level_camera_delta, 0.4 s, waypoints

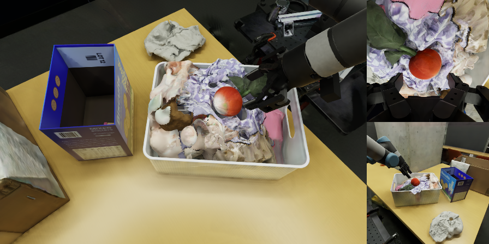R 153 461 317, -56 82 12, -21 0 -98, 74. Camera 686, -1 89 45, 100 1 0

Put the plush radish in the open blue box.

R465553509501503500510
